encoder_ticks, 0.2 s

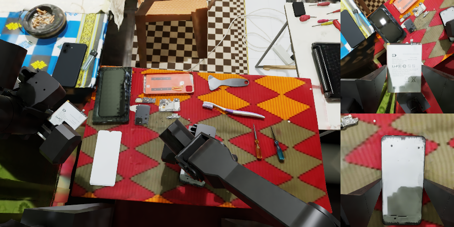R joints 49 104 62 -40 13 57, 251 -82 14, 25 -6 -97, -17 -99 2, 73. L joints -14 79 83 -79 5 20, 259 231 218, 23 -14 -96, -57 -82 -1, 60. Camera 133 -14 677, 34 3 -94, 8 -100 0
2605,3236,2750,1593,2196,2701,73,1890,2943,2987,1152,2102,2275,60

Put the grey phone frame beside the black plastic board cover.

2604,3236,2750,1592,2196,2706,61,1890,2943,2987,1152,2102,2275,50
